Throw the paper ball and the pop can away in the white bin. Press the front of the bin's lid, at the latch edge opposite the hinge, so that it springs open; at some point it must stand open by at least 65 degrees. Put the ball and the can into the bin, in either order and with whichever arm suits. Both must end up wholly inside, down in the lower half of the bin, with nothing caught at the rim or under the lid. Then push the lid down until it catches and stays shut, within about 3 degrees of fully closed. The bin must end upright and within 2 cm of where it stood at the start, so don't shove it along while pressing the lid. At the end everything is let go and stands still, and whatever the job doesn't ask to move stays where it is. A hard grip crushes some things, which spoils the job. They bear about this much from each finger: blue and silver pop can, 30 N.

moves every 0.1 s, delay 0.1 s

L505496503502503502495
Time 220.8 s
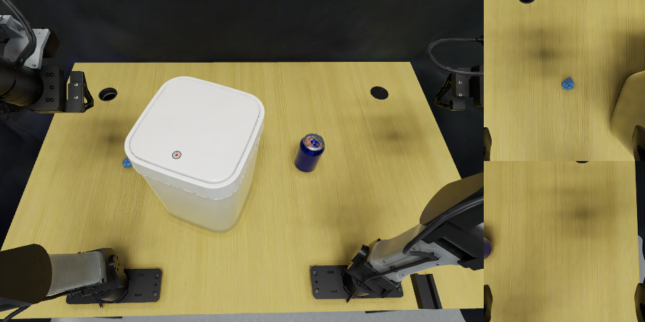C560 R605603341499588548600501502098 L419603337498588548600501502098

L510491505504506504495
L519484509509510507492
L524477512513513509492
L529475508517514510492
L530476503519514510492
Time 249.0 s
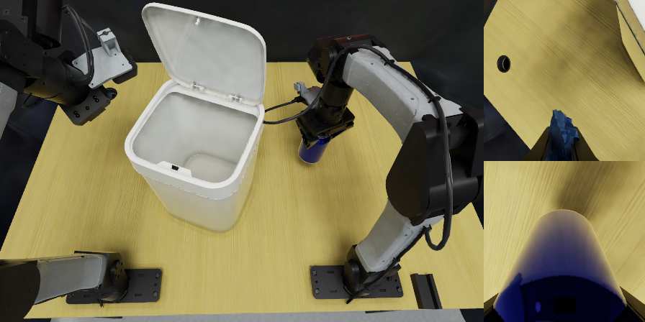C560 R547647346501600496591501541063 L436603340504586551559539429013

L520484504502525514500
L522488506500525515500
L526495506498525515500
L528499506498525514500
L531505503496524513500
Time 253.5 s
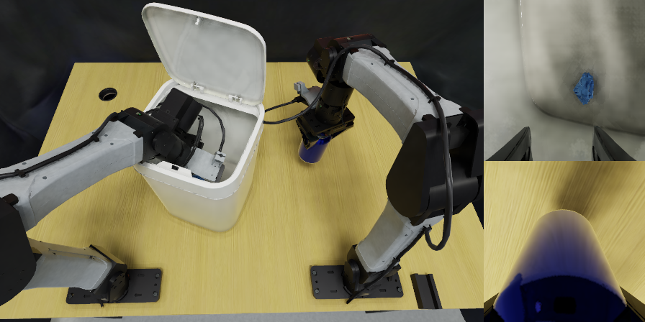C560 R547647346501600496591501541063 L472656334518594529469533411043

hold
hold
hold
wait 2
R497489503502497500500 L499488501500498501500
R494477506505494501500 L499475502
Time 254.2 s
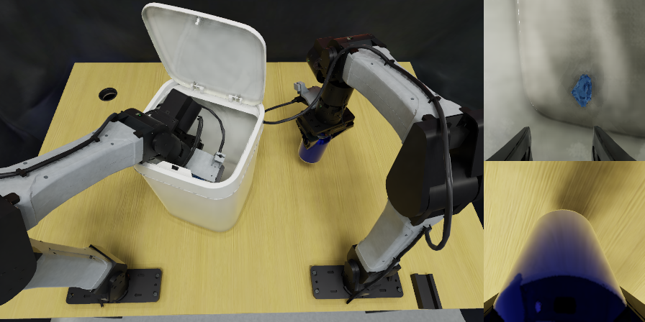C560 R547646346501600496591501541063 L471656334518594528468532411043

R488459512511489502500 L501456505502496500500
R484447514514486502500 L504441509506495499500
R482437513518483502500 L503436508508494498500
R483434512520482501500 L501434506509493498500
R485435507521483501500 L500432505510493498500
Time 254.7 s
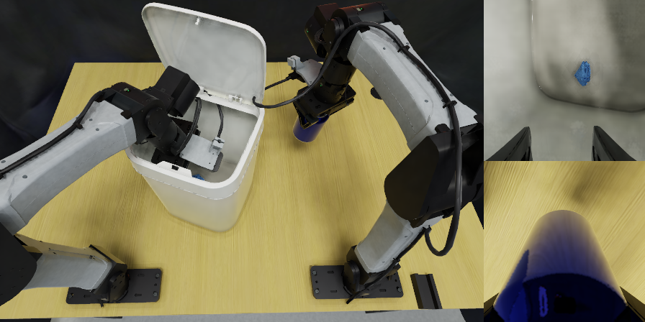C560 R541628350497599511585497553063 L471642333516595526471529409043

R486437504521483500500 L499430506512492497500
R487440496521484500500 L496431508513490495500
R488442490521484501500 L492432509513489494500
R491444478520485501500 L487434509512486493500
R492445470520485502500 L483435509512484493500
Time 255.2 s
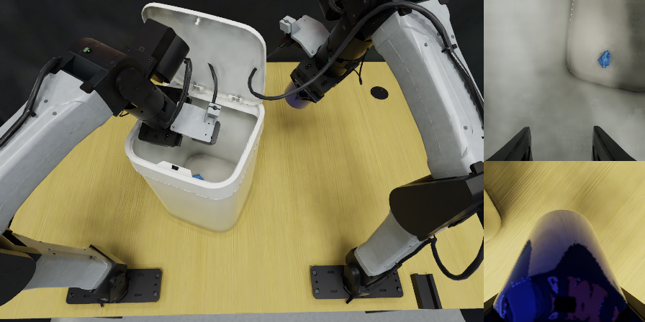C560 R534603350489592537572482567063 L470618335517592536479539410043

R493452458518485503500 L476439510510479492500
R495458450516485504500 L472443510509476491500
R496472450512487504500 L473456509506476492500
R496486454507488503500 L475468506505478493500
R494497459503489502500 L477475504504480493500
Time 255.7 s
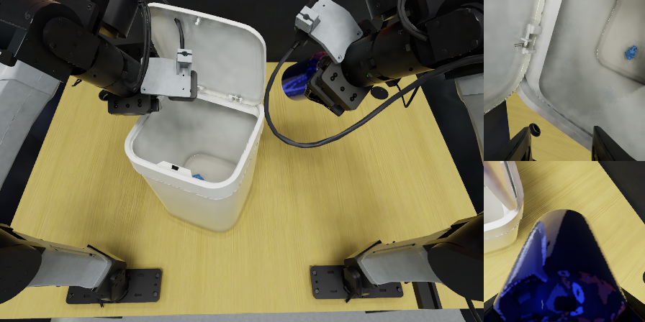C560 R531583331472579555560469574063 L462597338517586548505548413043

R495504476500493500500 L483482502503485495500
R491506476499492501500 L479484501503482494500
R485506473499490502500 L473485500504479493500
R474505474497489502500 L467486498505474491500
R468503480496490502500 L466486494506473490500
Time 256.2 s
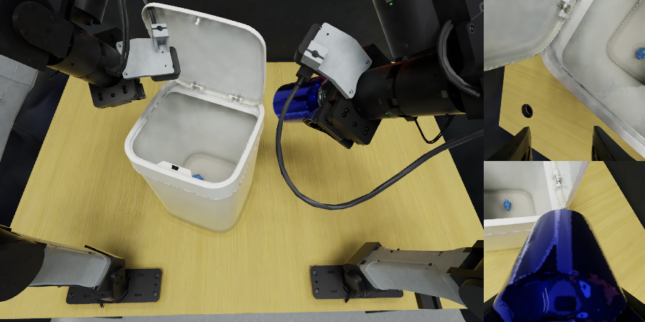C560 R526581317460575552547468582063 L454594341513584553527548417043

R462506493494493500500 L468490491506474489505
R459506502494496499500 L470494492506475490505
R466507506495498499500 L477497493504480492500
R466511509494500498500 L477498493504479492510
R465510510494500498500 L475499493504478491510
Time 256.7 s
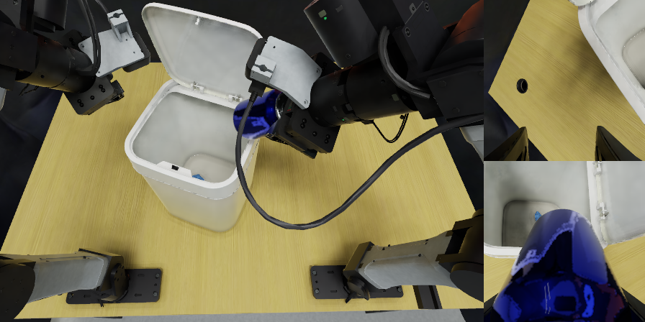C560 R511583314455579541536474590063 L444593339507580559554547430050

R471507509496501499500 L479498493504481493505
R471516510494501497500 L479497492504481492509
R469519511493501496500 L477498492504479491509
R474516510495502497500 L480498492503482492500
R473523510493502496500 L481497492503481492508
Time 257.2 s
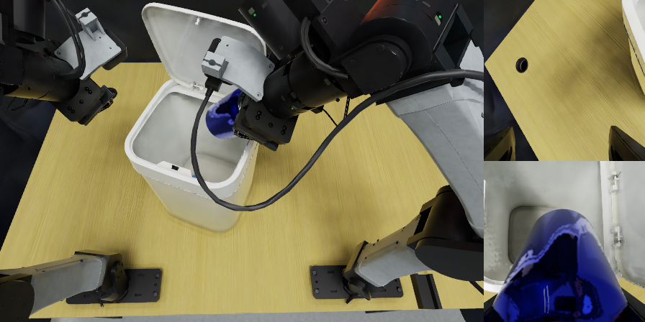C560 R499588318457583536534478591063 L435595338500579561573542446065

R473526510492502495500 L480498492503479491508
R477521509494502497500 L483497493503482492500
R476528509493502495500 L482497492503481492509
R476530508492502495500 L480497492503479491509
R479527507492501496500 L483497493503482492500
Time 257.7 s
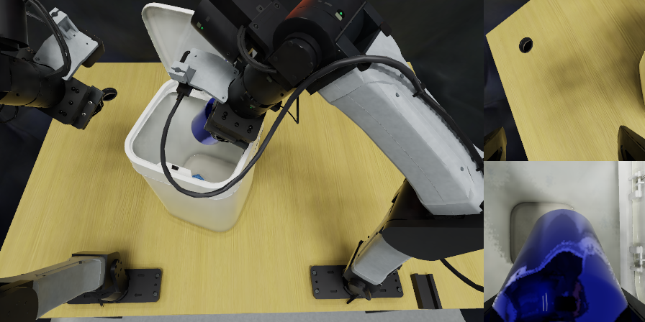C560 R492596322464588530534482592063 L429596336494579561587534464080

R479532507492502495500 L483497493503482491508
R480534506492502495500 L482497492503480490508
R484530505493502496500 L486497492503483492500
R486538504491502494500 L486497492503482491508
R487545503490502492500 L484497491502481490508
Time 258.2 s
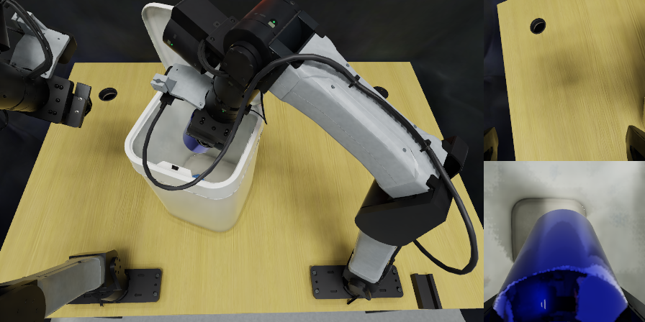C560 R485606325470593524534487593063 L421597335489579560595525485091

R489540503491502493500 L486497492502483492500
R491546502491502492500 L487497491502483491500
R493548502491503493500 L485497491502481490500
R496541501491503493500 L487497492501483491500
R497545500490503492500 L487497493501483491500
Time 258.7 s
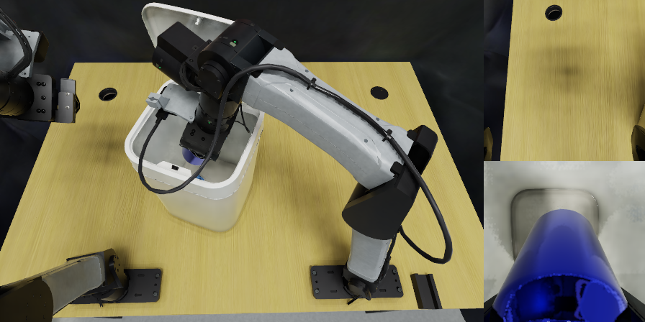C560 R482620326478596516534492594063 L415598332484581557599515506097

R498549500490503492500 L485496493502481490500
R499543500492502494500 L487493494503483492500
R501546498491502493500 L489491494503484493500
R502548497491503492500 L488491494503484493500
R502543497492503493500 L490491495503486494500
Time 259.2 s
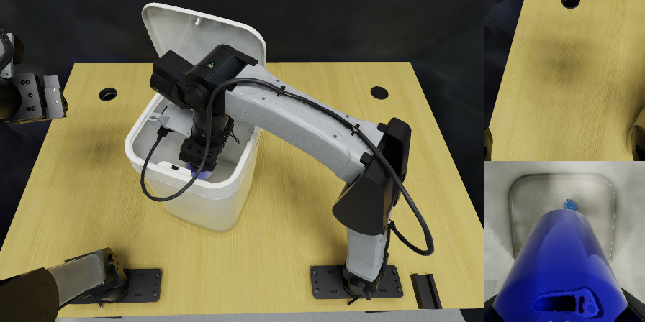C560 R481633325484598509534497594063 L409599331481584552596505526097

R504545497492503492500 L495492497503491496500
R505542498493503493500 L499491498503495498500
R505541497494503493500 L500491498502496500500
R505534497494502494500 L499491498502497500500
R505531497495502495500 L499491497502497501500
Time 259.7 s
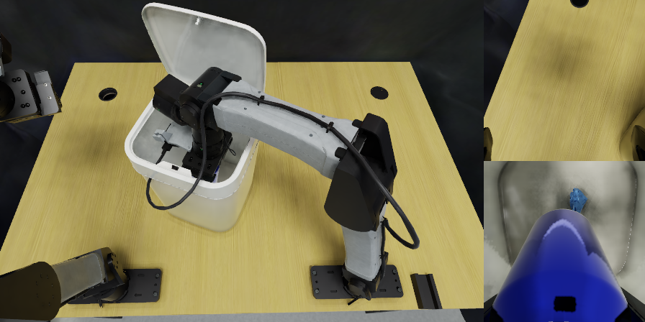C560 R482645325491600504535500594063 L407599330481584550594501534097

R504528498495502496500 L499493498
R505528497495502495500 L499496498
R505526497495502495500 L500497498
R505526497495502495500 L499497498
R505525497496502496500 L499498498
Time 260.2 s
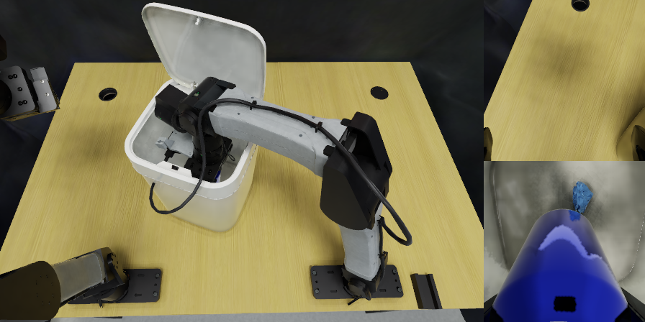C560 R482650324494600502535501593063 L407598330480584551593500536097

R505524497496502496500 L499499498
R505524497495502496500
R505521497496502496500
R505519497496502496514
R505517497496502496513
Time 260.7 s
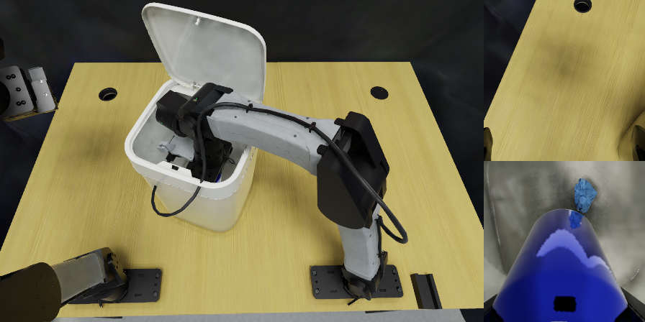C560 R482654324495600501535501593066 L407597329479583552593501537097

R504516498496502497507
R504516498497502497500
R504515498497502497500
R504513498497502497500
R503508499498502498500
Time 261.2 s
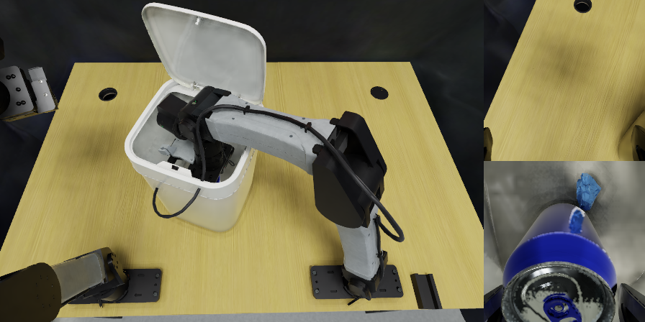C560 R483656323497600499536502593076 L407597329479583552593501537097

R501503500
hold
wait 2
R500487501501500502500
R500474501503501504500
R501455502505501507500
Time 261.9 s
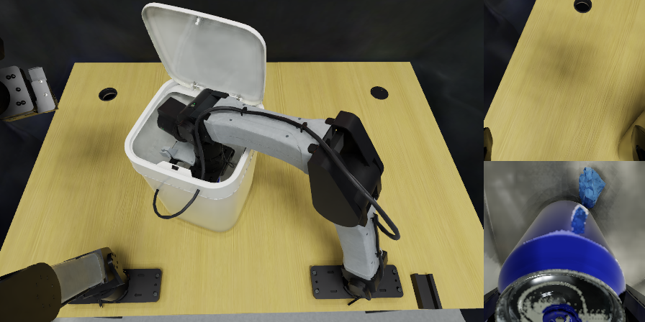C560 R483658323498600497537503593076 L407597329479583552593501537097

R499437504508502511500
R498422507511502515500
R499417507513502516500
R503420505513501515500
R507425504513501514500
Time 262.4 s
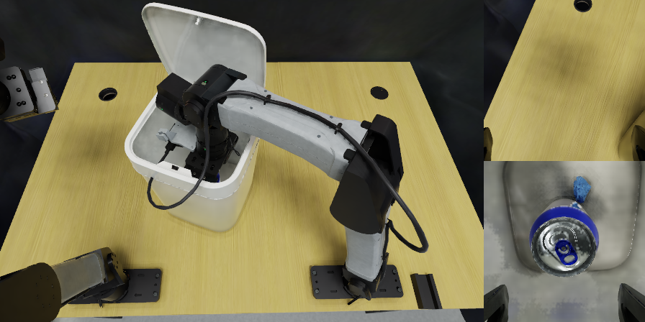C560 R484639322490599503539501592076 L407597329479583551593501537097

R511427501513501514495
R514426499513500514495
R519427497514500514492
R523428495515499514492
R530432494515499513492
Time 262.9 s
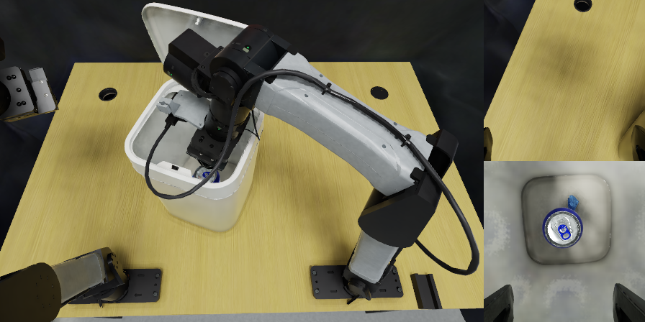C560 R487617321475596513539497592067 L407597329479583551593501537097

R534434494515498513492
R539437497515499514492
R542439499515499514492
R545443506515501514492
R545445511515502514492
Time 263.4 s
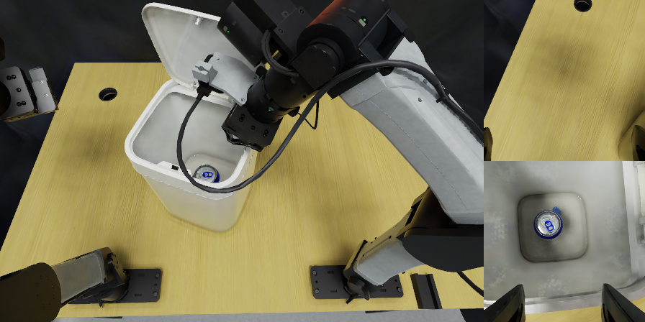C560 R500596320461588528542490590052 L407597329479583551593501537097

R542450518514502514492
R538453523513502514492
R529459525512500514492
R520462525512498513492
R510470515510496510492
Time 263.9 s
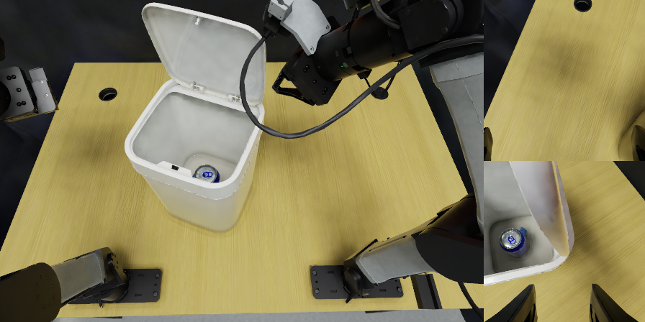C560 R516581333451576544554487583037 L407597329479583551593501537097

R501474516509494509492
R496477520508493509492
R489478523507491509492
R482479521507489509492
R475480515507487509492
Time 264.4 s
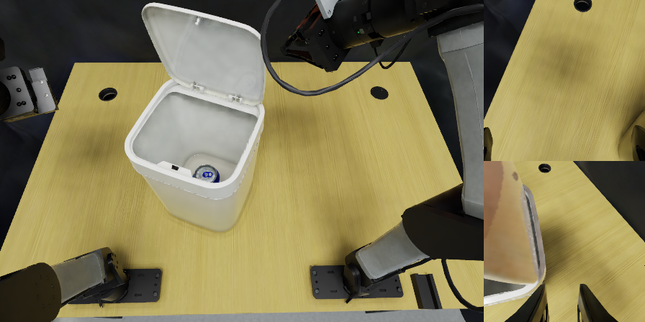C560 R516574344442566547553488584021 L407597329479583551593501537097

R472482509507486509492
R472484499506486508493
R473485491505486507494
R476487480504487505495
R478487474503487504495
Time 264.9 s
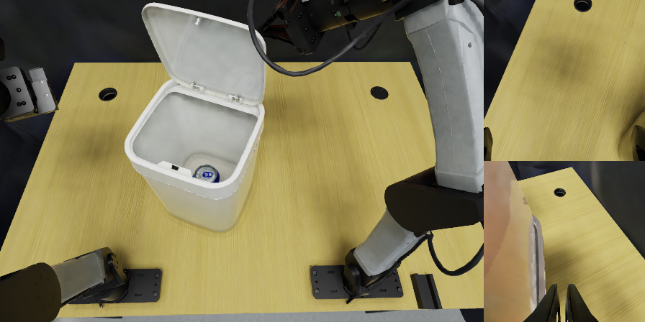C560 R507573350430560540543490590006 L407597329479583551593501537097

R482490468503488503496
R486492465502489502500
R488496459502489501500
R489494454502489501500
R489496452503489501506
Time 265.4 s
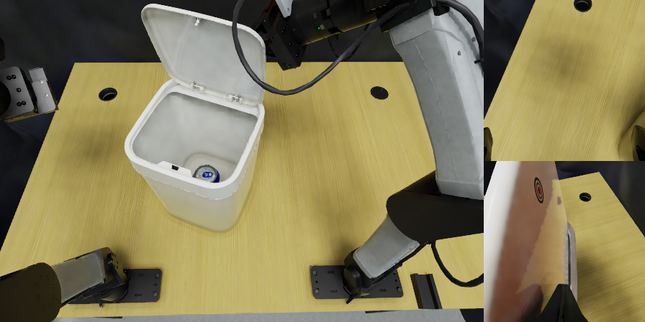C560 R499575340425560528531494595000 L407597329479583551593501537097

R489500453502489500500
R490507454502489499500
R491512455501490498500
R495507466502493498500
R496510470502494498500
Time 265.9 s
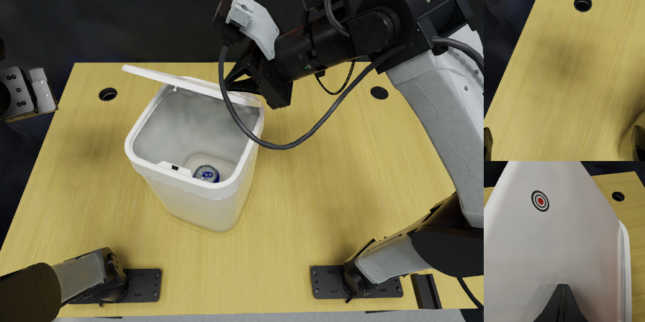C560 R493581325424563516517495598000 L407597329479583551593501537097

R496515471502495498500
R497517471501495498500
R498521472501495498500
R498525474502496498500
R499523477502496498500
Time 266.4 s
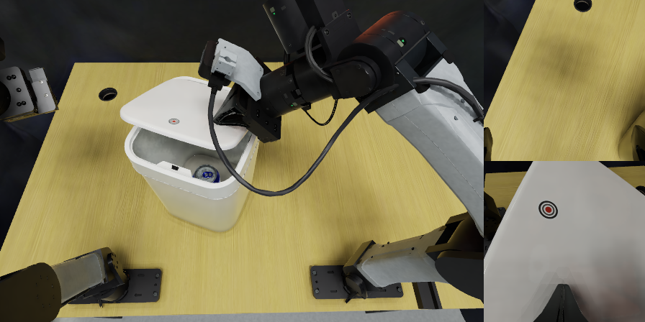C560 R489590315425565510509495599000 L407597329479583551593501537097

R500524481502497498500
R501525485502498498500
R502525486
R503523488
R504517491
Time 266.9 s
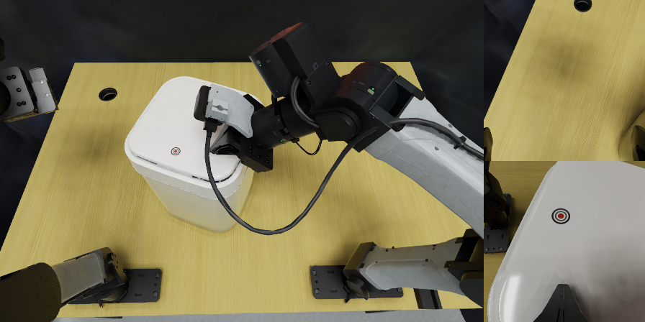C560 R488602310426567508505493600000 L407597329479583551593501537097

R504513492
R504511493
R504514494500500497500
R504514494499499496500
R504514494499499495500
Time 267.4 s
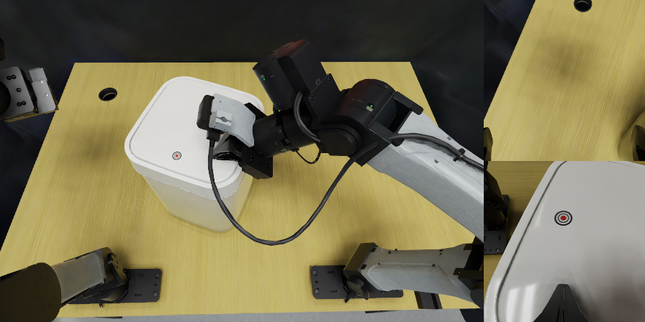C560 R488604310424565509505491599000 L407597329479583551593501537097

R503514494498499495500
R503514494498499495500
R503513494498499495500
R503514494498499495500
R503512495499499496500
R503512496499500496500
R502512496499500496500
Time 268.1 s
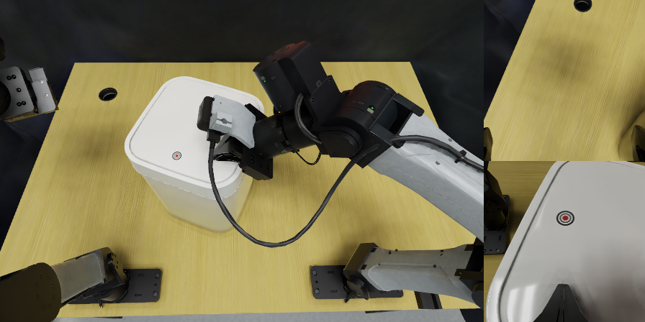C560 R488604309424564510505491599000 L407597329479583551593501537097

R502512497498500496500
R504500497498500496500
R505489496498500496500
R513471493499500497540
R518454492501500500540
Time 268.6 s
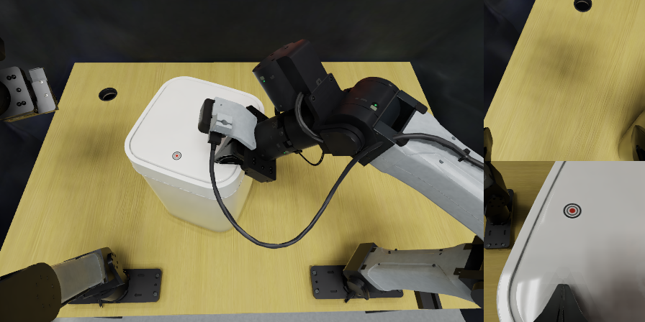C560 R490604307428569507504495600009 L407597329479583551593501537097

R520445492504500504540
R518439495507500508540
R512454498507500508540
R505468502506499507529
R501479502505499506514
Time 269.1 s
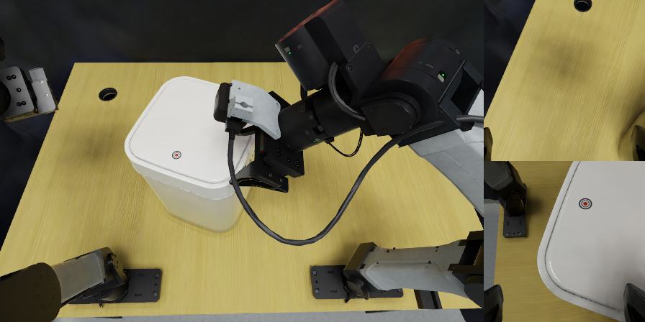C560 R497593303431572505504497600088 L407597329479583551593501537097

R500480503505499506505
R501479502505499506500
R501479502505499506500
R501483501504500506500
R501491500502500503500
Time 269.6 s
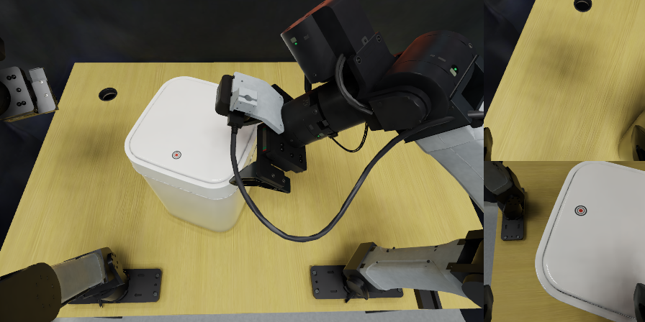C560 R497590303429570507504494600097 L407597329479583551593501537097

R501494499
R501494499
R501496499
R501497499
hold
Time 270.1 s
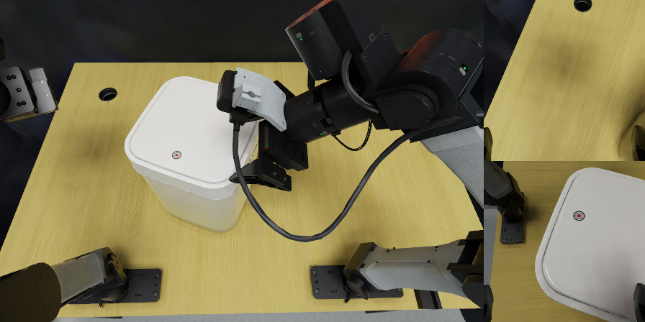C560 R497588303428569507504493600097 L407597329479583551593501537097

hold
hold
hold
hold
hold
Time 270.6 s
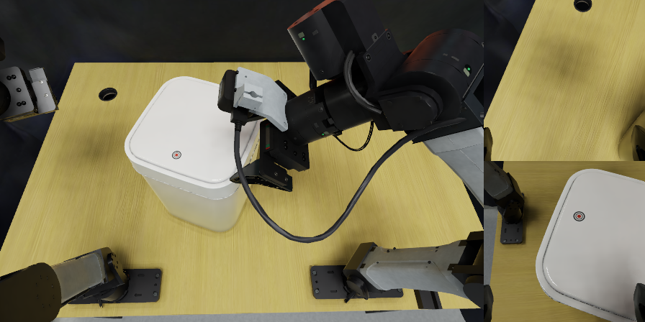C560 R497588303427568508504493600097 L407597329479583551593501537097

hold
hold
hold
hold
hold
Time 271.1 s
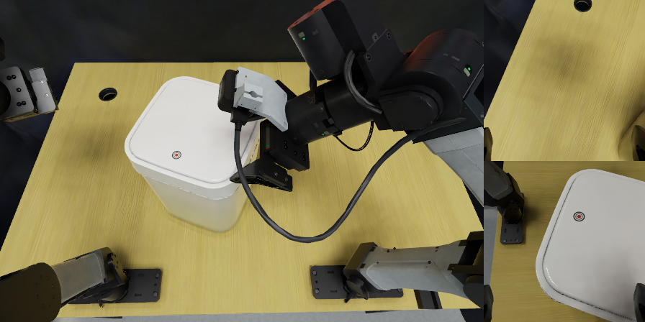C560 R497588303427568508504493600097 L407597329479583551593501537097

hold
hold
hold
hold
hold
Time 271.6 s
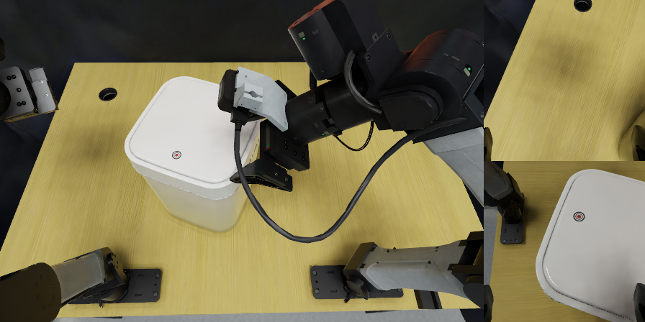C560 R497588303427568508504493600097 L407597329479583551593501537097

done
